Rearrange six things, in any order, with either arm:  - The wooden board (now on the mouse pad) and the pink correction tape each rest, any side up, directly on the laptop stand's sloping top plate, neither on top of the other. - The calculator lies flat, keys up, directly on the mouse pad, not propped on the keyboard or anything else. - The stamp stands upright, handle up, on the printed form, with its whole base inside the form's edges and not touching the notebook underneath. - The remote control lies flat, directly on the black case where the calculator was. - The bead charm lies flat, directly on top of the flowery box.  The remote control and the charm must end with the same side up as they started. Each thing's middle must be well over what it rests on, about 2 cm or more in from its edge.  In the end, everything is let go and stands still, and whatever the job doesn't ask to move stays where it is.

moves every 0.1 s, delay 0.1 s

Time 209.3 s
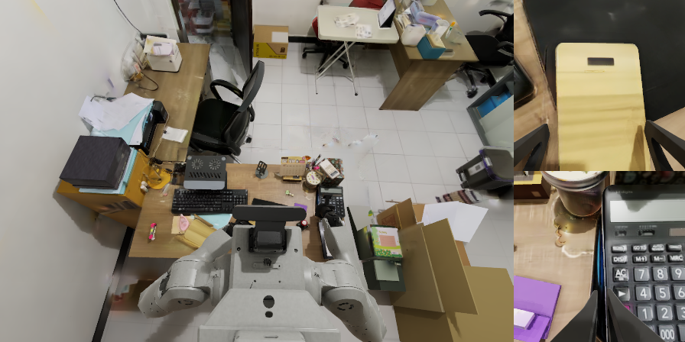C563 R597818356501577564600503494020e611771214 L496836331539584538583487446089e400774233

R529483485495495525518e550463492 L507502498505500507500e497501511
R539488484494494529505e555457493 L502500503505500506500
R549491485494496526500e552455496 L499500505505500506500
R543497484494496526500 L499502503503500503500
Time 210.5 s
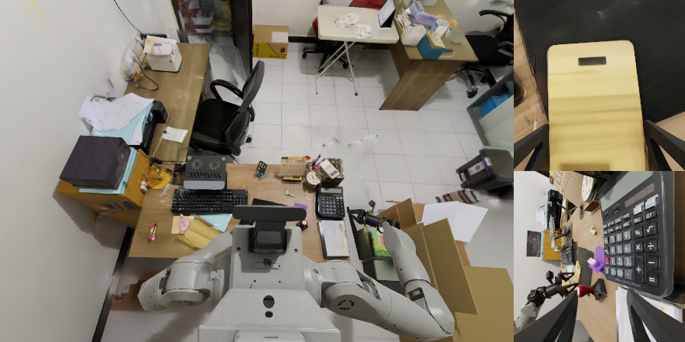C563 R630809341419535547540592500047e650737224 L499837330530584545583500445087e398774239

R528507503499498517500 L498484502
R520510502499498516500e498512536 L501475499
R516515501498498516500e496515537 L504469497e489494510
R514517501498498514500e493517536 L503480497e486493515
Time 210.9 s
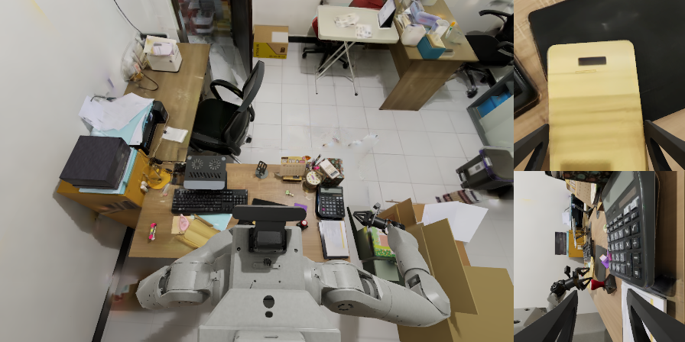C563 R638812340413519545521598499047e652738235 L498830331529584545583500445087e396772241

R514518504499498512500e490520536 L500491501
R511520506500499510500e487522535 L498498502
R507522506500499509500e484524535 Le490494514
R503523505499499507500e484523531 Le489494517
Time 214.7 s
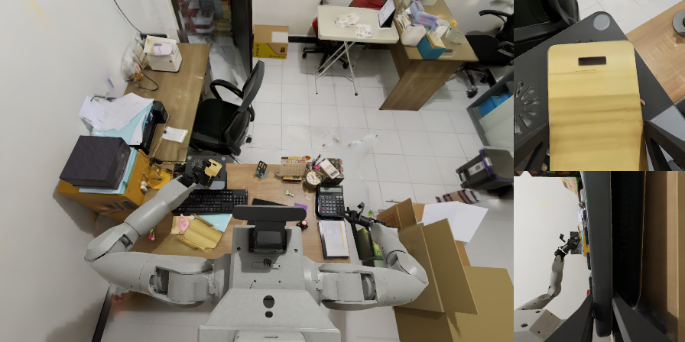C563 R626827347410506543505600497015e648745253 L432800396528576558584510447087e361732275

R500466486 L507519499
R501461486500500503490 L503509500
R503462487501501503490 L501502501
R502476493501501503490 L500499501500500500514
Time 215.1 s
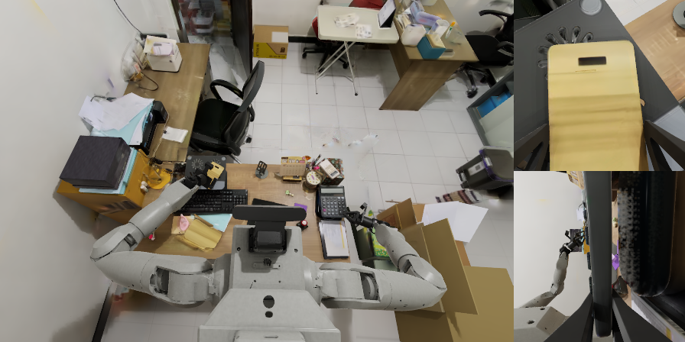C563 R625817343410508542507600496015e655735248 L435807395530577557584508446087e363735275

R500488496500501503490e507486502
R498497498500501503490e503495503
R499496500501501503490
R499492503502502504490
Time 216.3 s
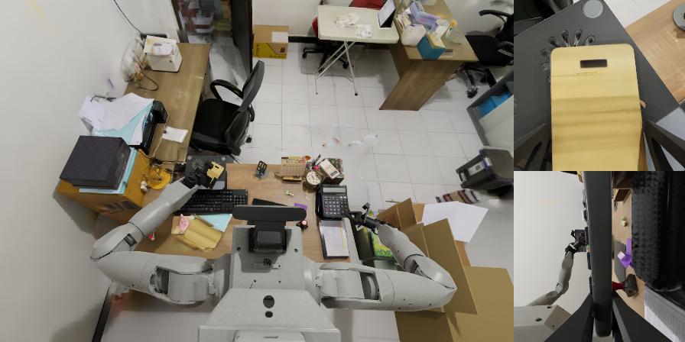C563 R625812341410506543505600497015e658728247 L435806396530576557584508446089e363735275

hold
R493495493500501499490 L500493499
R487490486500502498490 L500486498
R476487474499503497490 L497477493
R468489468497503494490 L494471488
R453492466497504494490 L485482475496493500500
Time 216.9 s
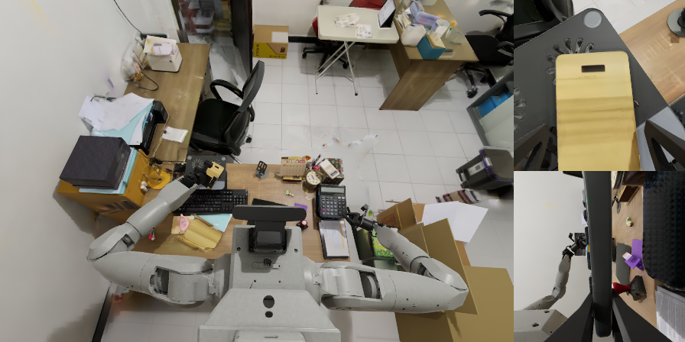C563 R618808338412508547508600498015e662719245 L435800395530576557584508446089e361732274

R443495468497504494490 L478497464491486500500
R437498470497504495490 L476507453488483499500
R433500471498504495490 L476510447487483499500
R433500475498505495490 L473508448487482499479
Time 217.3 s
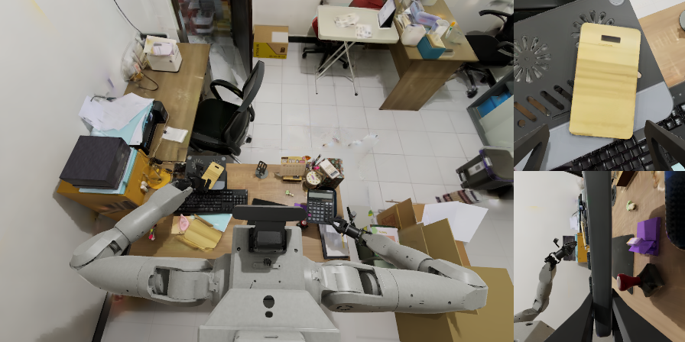C563 R596806329417517554517598495015e665707243 L426796382520582554593501464089e355721267

R432501477498505495490 L471506451488482499479
R432501483499505495490 L472504453488482500489
R429501486499505496490 L472503454488482500500
R431501490499505497490e483547474 L472513452488480499500
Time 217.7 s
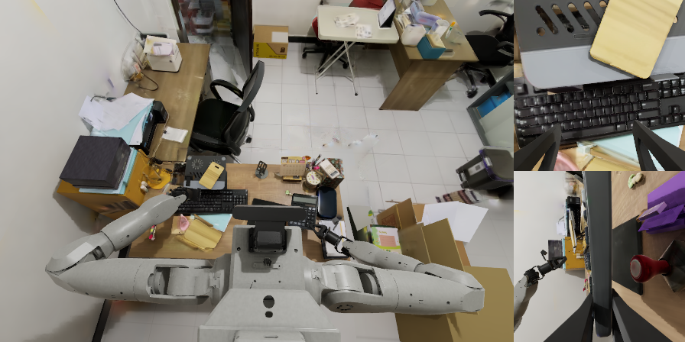C563 R571807323425527560526596490015e664711240 L415798363509590542599495490067e350705261

R434502494500504497490e478554472 L469522450487479500500
R438504496500505497490e474555474 L471535449484476499500
R439506496499505496490e470556478 L474542452483473498500
R456500500500503499490e478539486 L485526474490484499500
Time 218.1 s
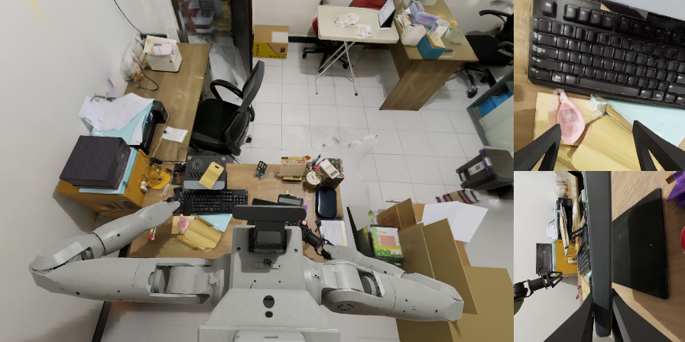C563 R549810321430533564532594487015e657728233 L403808344499597525597495524067e348695259

R459497506501503499490e476539489 L489526478491487499500
R457501508502503496490 L486534473490482499500
R454505507501504497490 L486533475491483499500
R451505504501504498490 L491527477492489499500
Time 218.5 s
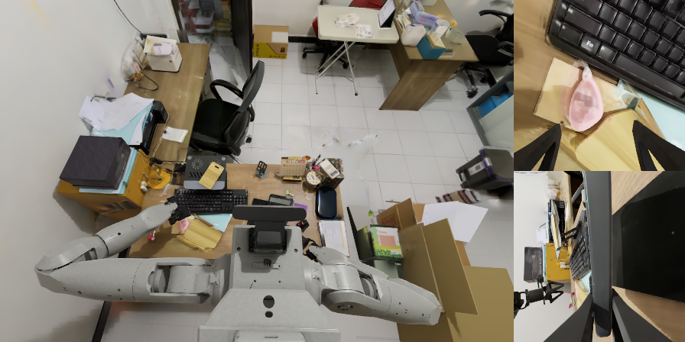C563 R533812323436537567537592484015e647743229 L396819335496599512588498547067e349699258

R465515506 L497512489496495499500
R477524509 L500503498
R488527508e476523495
R494527505e481517494
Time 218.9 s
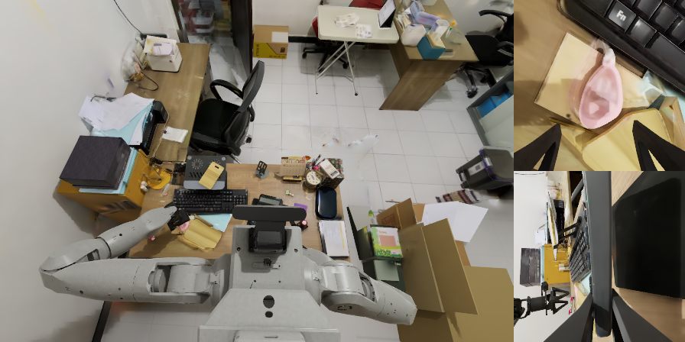C563 R520818325438537569536592484015e636757227 L395825330496600505585500553067e349702258

R496521500
R494514497
R495508497
R497506496
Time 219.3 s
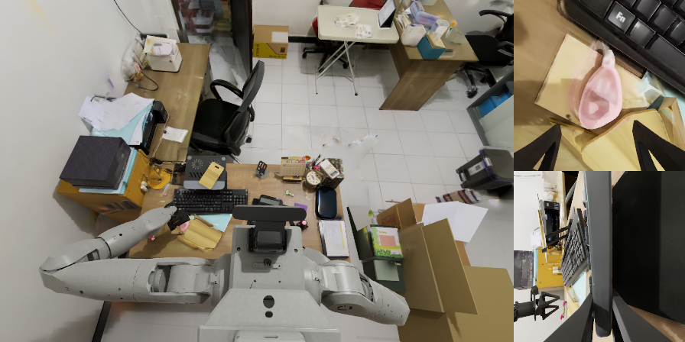C563 R520825327438536570536592485015e631761226 L395825330496600505585500553067e349702258

R498504497499499499531
R498504497498499499531
R498505496496499499540
R499505496495500498523
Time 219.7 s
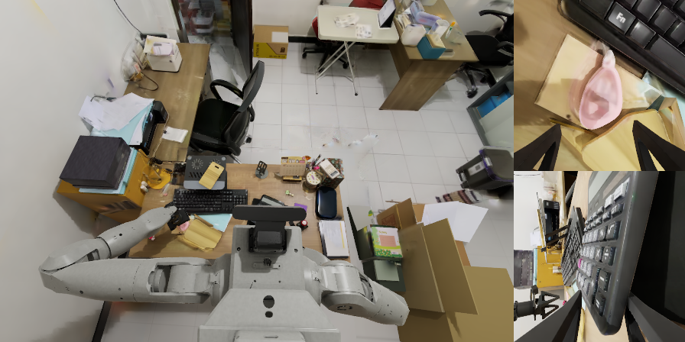C563 R520826326438537569537592484045e631761226 L395825330496600505585500553067e349702258

R501503498493501499529
R501502498491501499520
R502503498489501499520
R502503497489501499512
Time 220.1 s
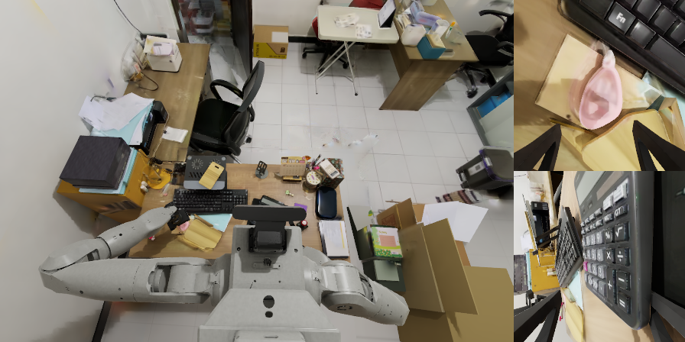C563 R520827326440545566537589473081e631761226 L395825330496600505585500553067e349702258

R503503499491501498507
R503503499491501498500
R508502492495500499500
R513500485
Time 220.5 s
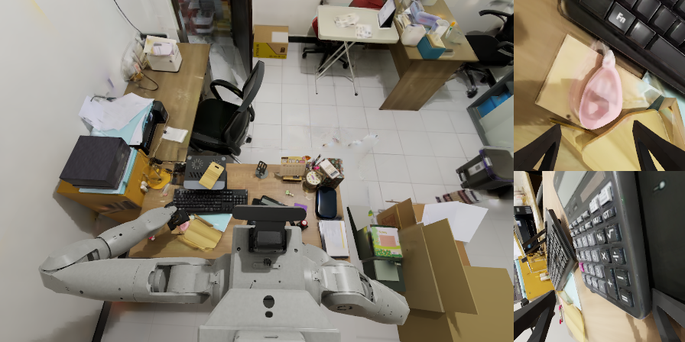C563 R521828326442553562537585462089e632760227 L395825330496600505585500553067e349702258

R519503479e514483485
R521506475e514481483
R512506480497500499500
R504506487497499499500
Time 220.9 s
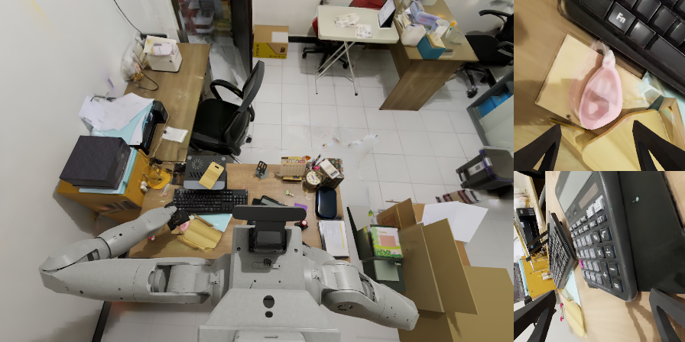C563 R528827321442553562537585462089e636756223 L395825330496600505585500553067e349702258

R500504494
R499503497
R500503497
R500503497
R500502497
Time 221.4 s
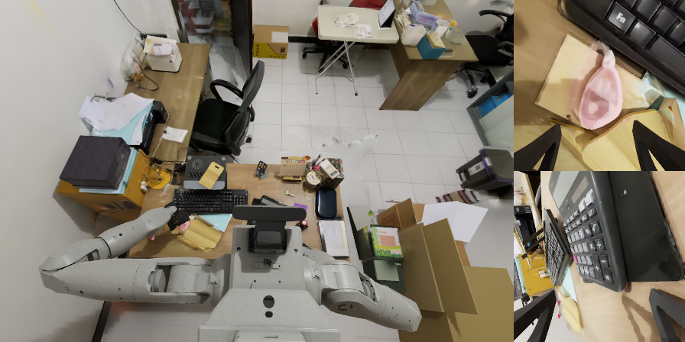C563 R529828319442554561537584461089e637754222 L395825330496600505585500553067e349702258

R500502498
hold
hold
R501491498 L500509501500499500500
R503481496 L500518503
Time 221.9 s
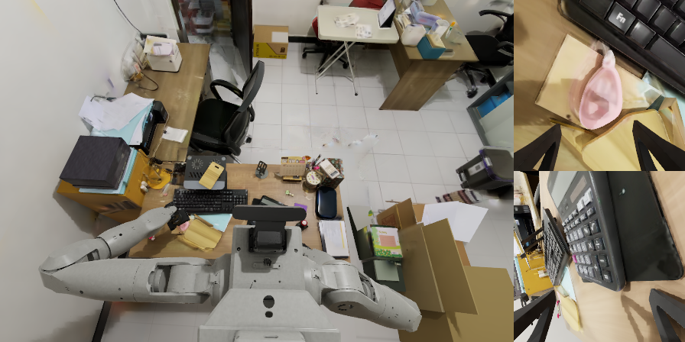C563 R528828319442554561538584461089e638753222 L395825330496600505585501553067e349703258

R510468496502498496500 L501524503500498500500
R520463497503497491500 L504524502
R528465501507494481500 L504520500
R532470505510491474500e527467517 L502515500
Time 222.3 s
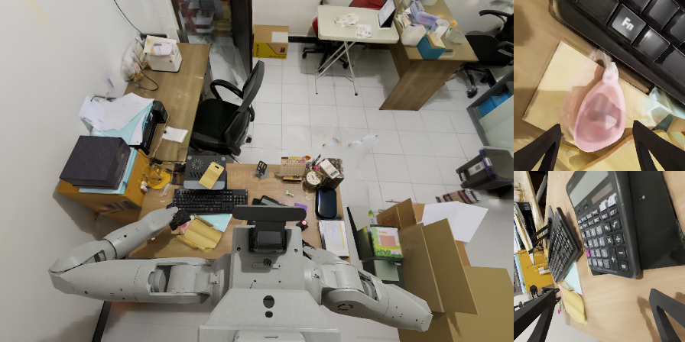C563 R532816318445558560546581464089e644746224 L395833332495600506583500555067e351710257

R535476508511489472471e524469518 L502508500499499499460
R536479511511489472471 L501503500500499500460
R538488510510489471484 L501501501500500500460
R539492512511489472500 L501501500500500500460
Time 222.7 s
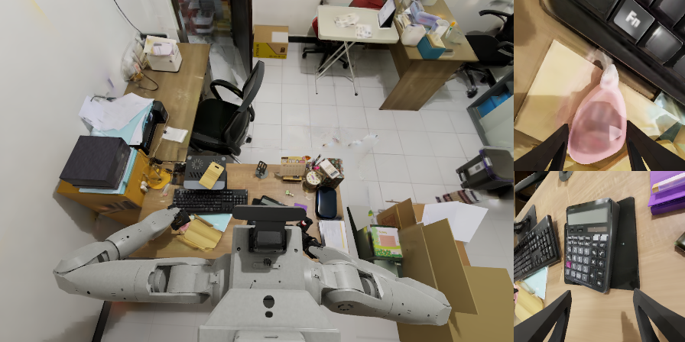C563 R547807320463570561579558482059e653734230 L395835332496600506583500556052e352714257

R538498512511490472500 L501501500500500500460
R538503511510490471500 L500501499500500500460
R533509510509490474500 L501493500
R530514510509491477500 L500485500
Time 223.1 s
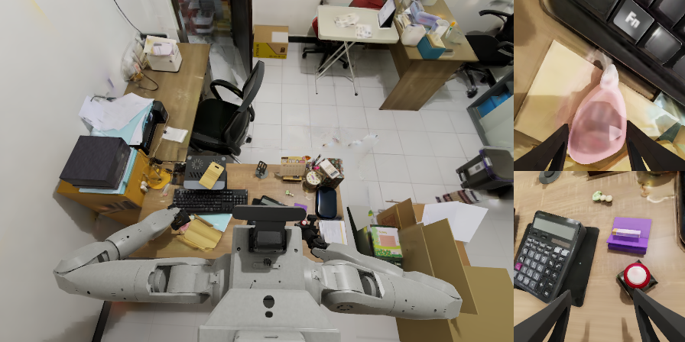C563 R562807324482572567597523501059e658727235 L395835332496600506583500556052e351713257

R523516508506494482500 L499474500
R515513505504496487500e495509493 L498467500
R506505504503498494500e496507493 L497477502
R500503499 L497492501
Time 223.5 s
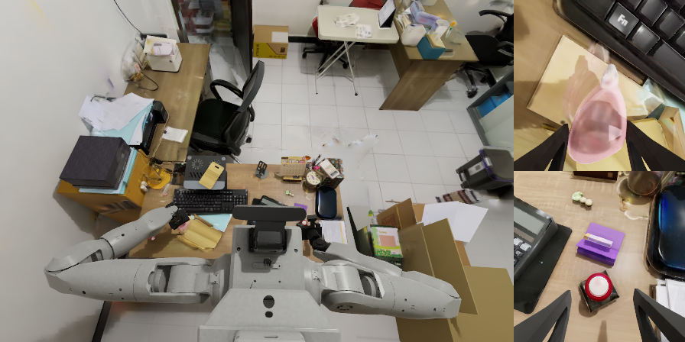C563 R571812327494570571599499510059e658728235 L395826331496600506583500556052e350706257

R498503496
L501502498
L500501498
hold
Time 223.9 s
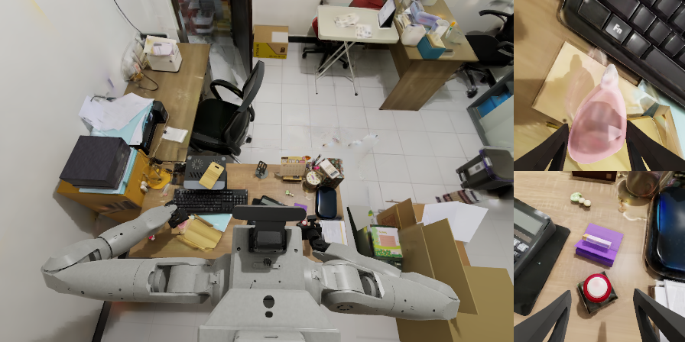C563 R571812327494570571599498510059e657730234 L395825332496600506583500556052e349704258

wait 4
R498509504 L501492508500502500490
R496519509 L502483516501505500490
R495524511 L505468530502508500490
R495523513 L505455543504510501490
R497517510e486521491 L506452551505512501490
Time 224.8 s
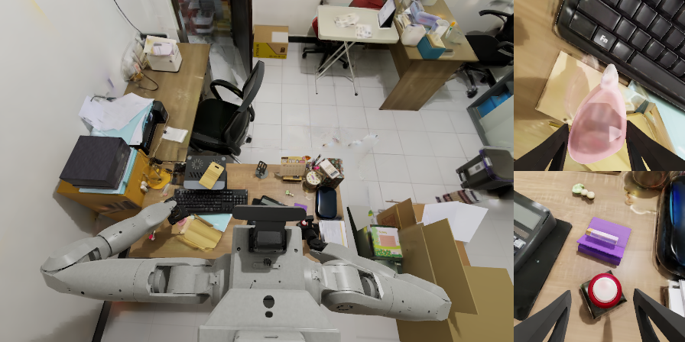C563 R569820328493570571599499511059e653735233 L396818338496600506587501549052e349704259

R499513506e489515490 L507456550505512501490
R500508500500500500460 L508468545504510500490
R499505496499500500460 L510478541503508499490
R501501499500500500460 L507487534502506500490
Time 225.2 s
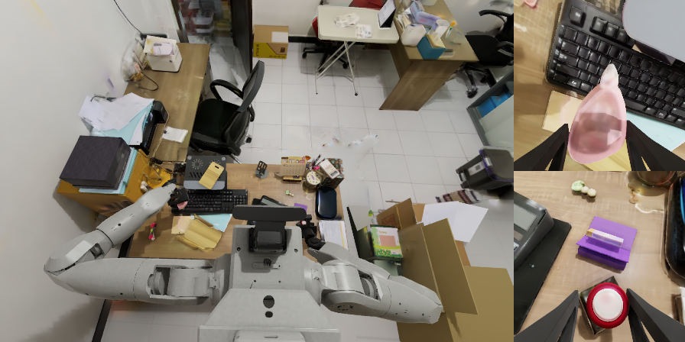C563 R567824331493569572599500511040e649741231 L398802357496599512594500535052e350707263

R501500500500500500466 L508491530502505500490
R501500500500500499466e497502494 L507494527502504500490
R501501500500500499466e497503493 L505495526502504500490
R500494498 L505494533503505500490
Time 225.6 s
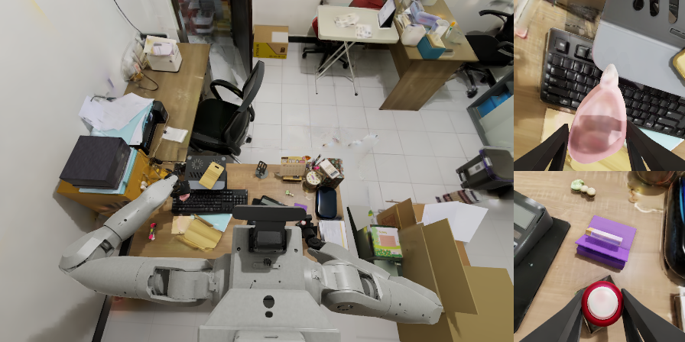C563 R568824331493570572599499511035e649741230 L401800366496599513596500529052e354716268

R499485499 L505493541504506500490
R502476500 L508493546504507500490
R501467502 L510494547503507500490e515518533
R502477503e503493494 L511494548503507500490e515513535
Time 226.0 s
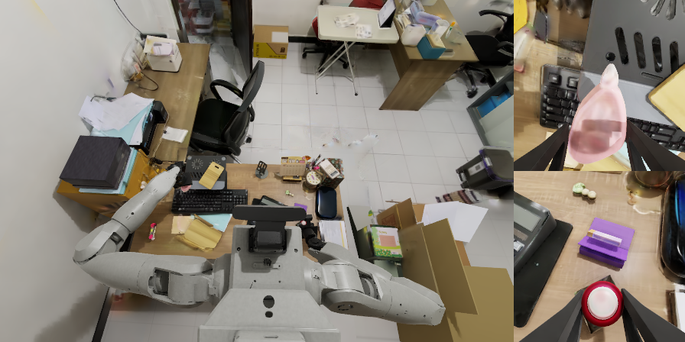C563 R568818330493570571599499510035e650739229 L402799380497599517598500521052e358723276

R501491501e498500489 L509490553503509500490e516511538
R498501496 L505488553504508500490e516509537
R498503496 L508488549504506500490e515506534
L508491536503505500490
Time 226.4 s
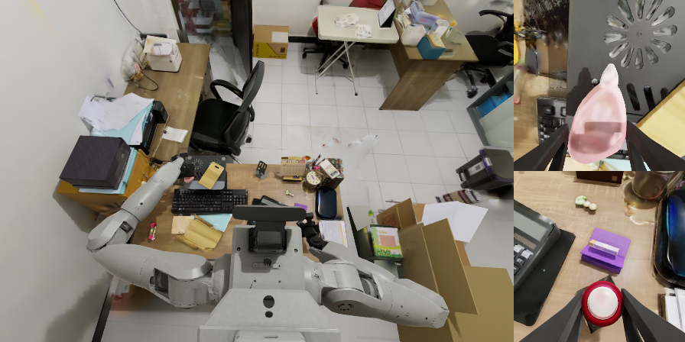C563 R567814330493570571599499511035e651737228 L405799395498598519599500512052e363727286

R502498503 L506495525502504499490
Re495504491 L503509514
Re494505489 L500518509
R499502497 L501518505e501494510
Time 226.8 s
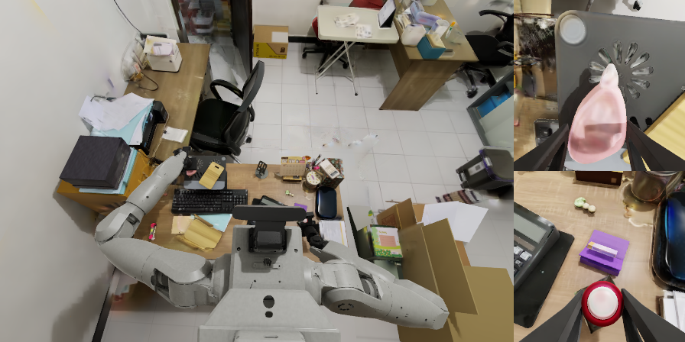C563 R568813331493569572599499511035e651738227 L406800404499598521600500507052e366728293

R499502497 L504515503e499489510
R501499502 L500504504
R502498503 L498496506
L498499501500500500519
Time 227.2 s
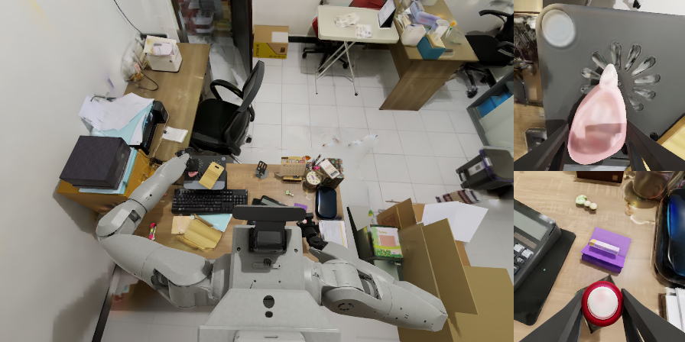C563 R568814330493570571599499511035e650739226 L408805405499598521600499507052e367727296

L499499501500500500519
L500499500500500500517
hold
hold
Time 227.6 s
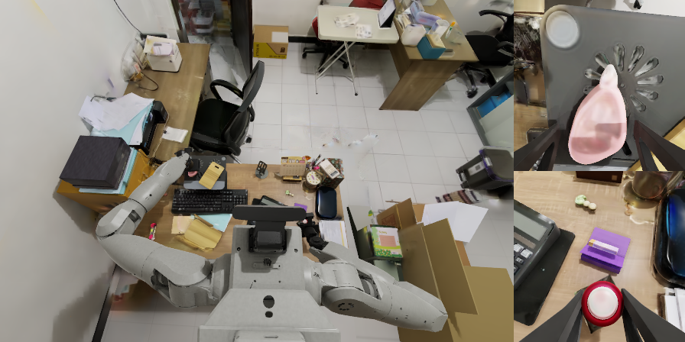C563 R568814330493570571599499511035e650738225 L407805405499598521600499507069e367727296

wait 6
R507497498 L499491499
R514493496 L500483497
R523493492 L498471491501500501521
R527494491 L497462487501500501521e482468491
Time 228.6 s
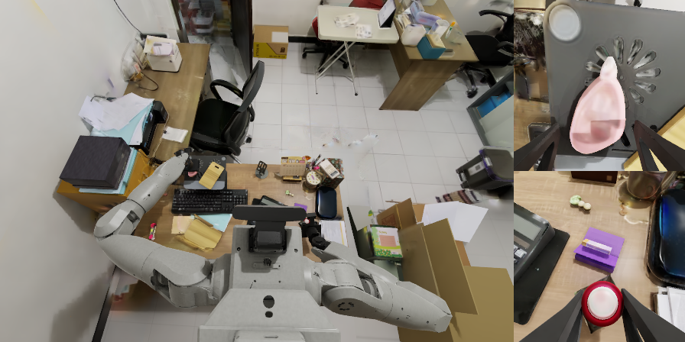C563 R572813330494570572599499510035e652734226 L407802403499598520600499507074e365724295

R528496489e520460505 L495463477501500500511e478462483
R529498489e519457510 L492463470e477461476
R528500487 L491468474
R528502485 L490478483
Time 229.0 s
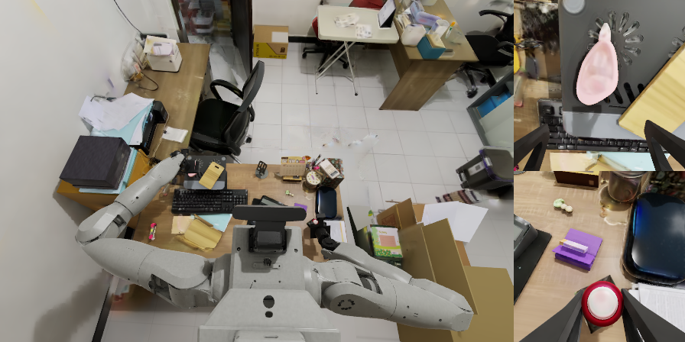C563 R583810328494569572600499510035e660720229 L407790393500598520600498507089e359714289

R527501489 L496492492
R525501491 L502498497
R524501491e511456540 L502501500e499492504
R524501491e507458539 L502501500e499491504
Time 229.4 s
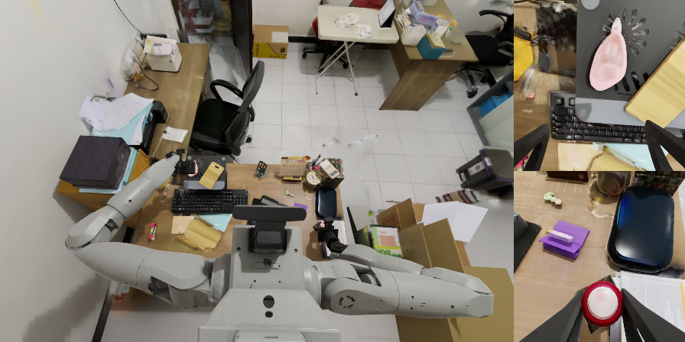C563 R591810323493569572599500510035e666703240 L404786390499598521600500507089e356709285

R528497497e505458537 L501497503
R531493503e503458534 L499490507
R533495501 L499495503
R532498496 L500505497
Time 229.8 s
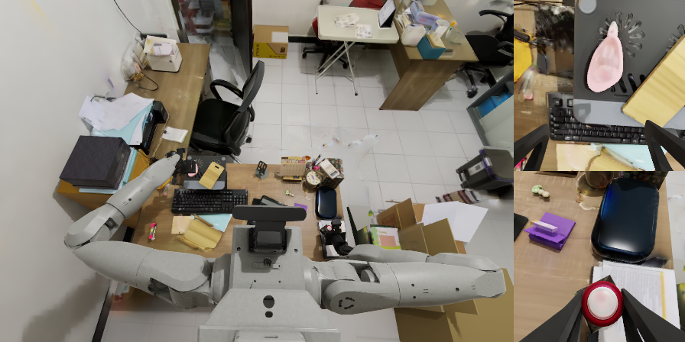C563 R600810319492570571599500511035e668689252 L405784392499597523600499508089e356708286

R534502494 L502507495
R537507493 L502501500e499491504
R526514497e501501491 L501498502e499490504
R512519500e502519478 L500494505
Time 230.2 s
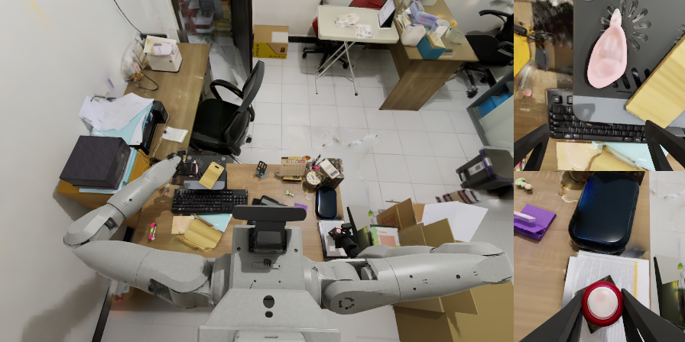C563 R613812316493570571599499511035e668681258 L405788389499598520600500507089e356707286

R500516505 L499494504
R496512505 L499501498
R499505503 L499506495
R500500503 L500505496
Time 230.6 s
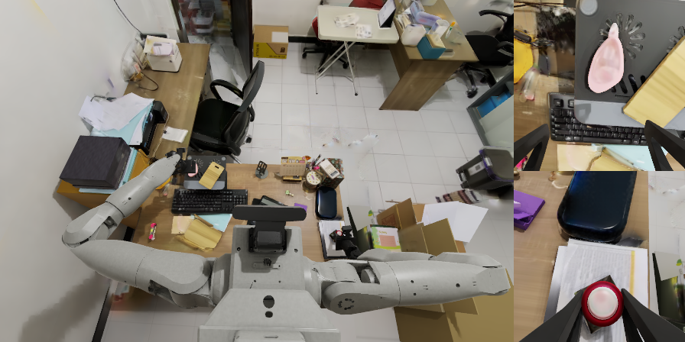C563 R614819315493570571599499511035e668687251 L405785391499598522600500507089e355705286

R502499502500500500521
R502499502500500500521 L500497503
R502499502500500500519
R502499502
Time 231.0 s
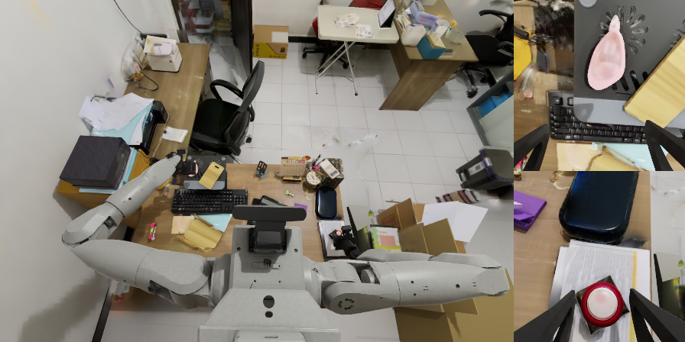C563 R614819315492570571599500511053e668687251 L405786390499598521600499507089e355705286

hold
hold
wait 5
R500491500
R500481500
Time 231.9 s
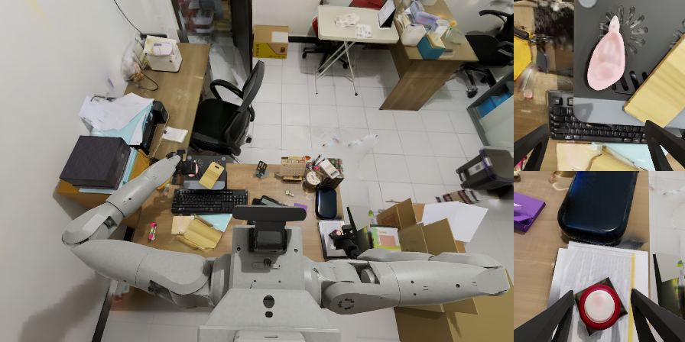C563 R615818316493570571599499511054e668686252 L405786390499598521600499507089e355705286

R499472509501499500530
R495467517502497500530
R493478537504495500517
R491491553506493501500
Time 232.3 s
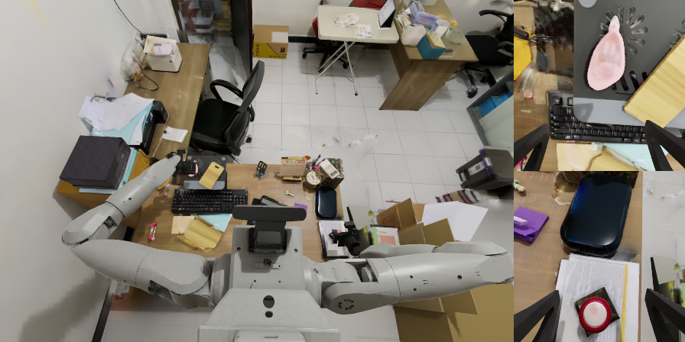C563 R614809320491569571599499513083e668678258 L405786390499598521600499507089e355705286

R489497559507494502500
R492501553505495501500
R491497550504493502500
R493492552505493502500
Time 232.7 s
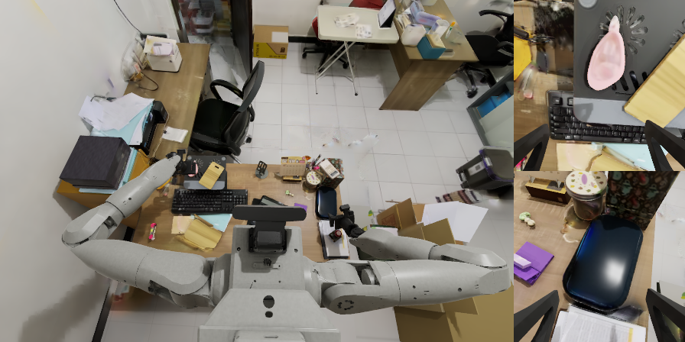C563 R610806344482564575597500524084e668687254 L405786390499598521600499507089e355705286

R498484552504493501500
R499478553503493501500
R500473549502492501500
R502469546502493500500
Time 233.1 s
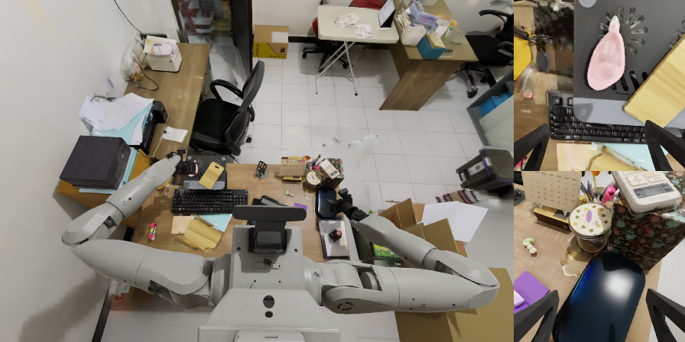C563 R609799364472561574594500535084e667700248 L405786390499598521600499507089e355705286

R502472539502494500500
R502474536502494500500
R501481531501495501500
R500485529501496500500
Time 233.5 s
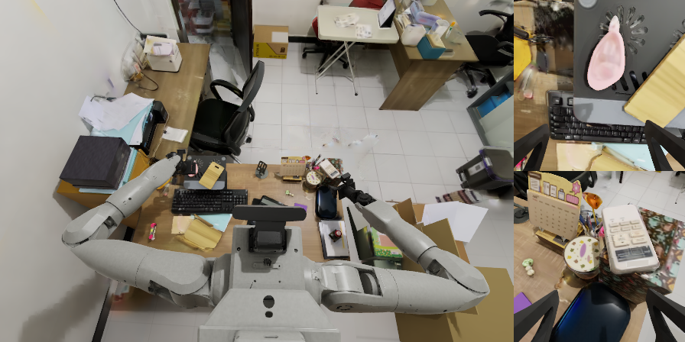C563 R610789379464560572589500545084e665709249 L405786390499598521600499507089e355705286

R498489527501496500500
R497491526501496501500
R497492527502497501500
R497493526502497500500
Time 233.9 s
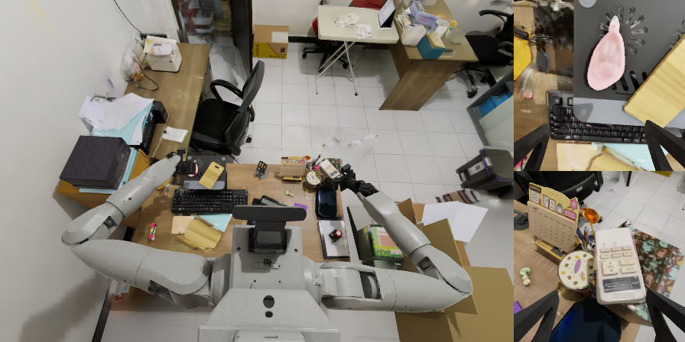C563 R610785389460560569586500550084e662719252 L405786390499598521600499507089e355705286

R495495526501496500500
R495497527501496500500
R497496519
R497496509
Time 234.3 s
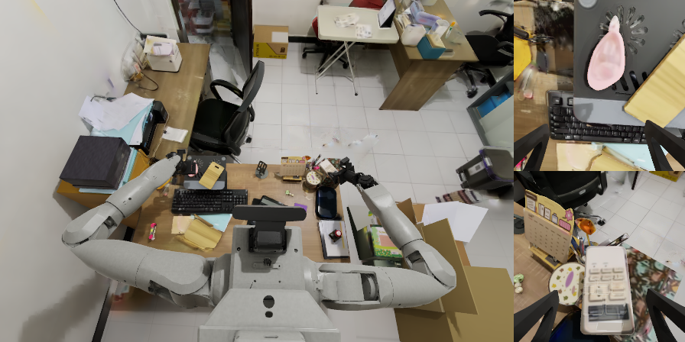C563 R610784398456559568584499555084e658728257 L405786390499598521600499507089e355705286

hold
R500502499
R499502499
R499502499
R499502499
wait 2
R497510504
R494519509
R489523512500499502500
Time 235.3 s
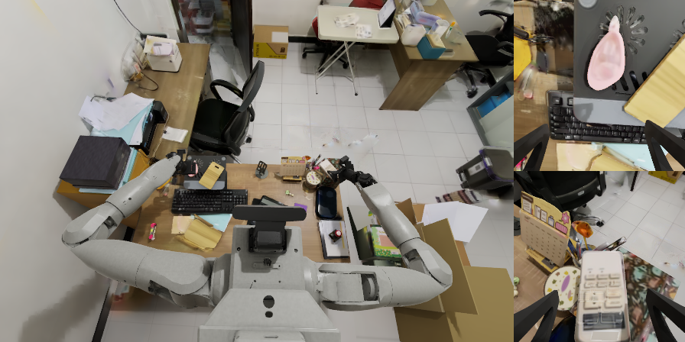C563 R609786400457560568584498555084e657731259 L405786390499598521600499507089e355705286

R489522513
R493515510
R496510507
R498505503501500500460
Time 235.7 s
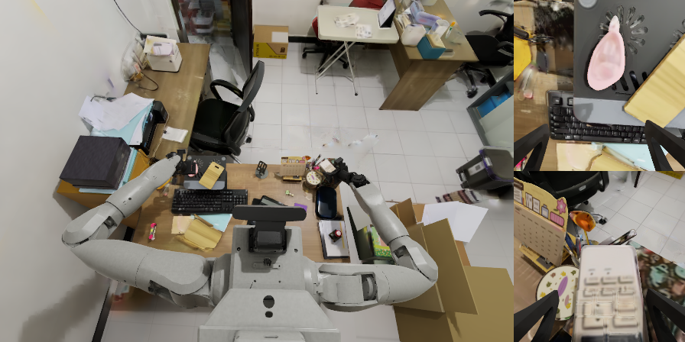C563 R606796402455560566583500556084e652738262 L405786390499598521600499507089e355705286

R501500503501500500460
R500497502500500500460
R499497502500500500460
R499497502501500500460
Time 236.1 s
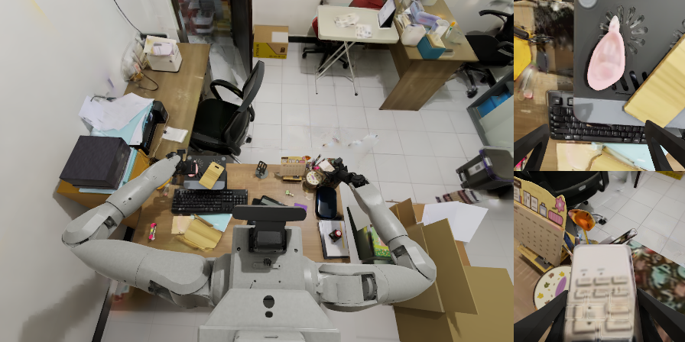C563 R606797403456560567583500555064e651739263 L405786390499598521600499507089e355705286

R500497502501500501460
R500490501
R500483501
R501474501
R502465501
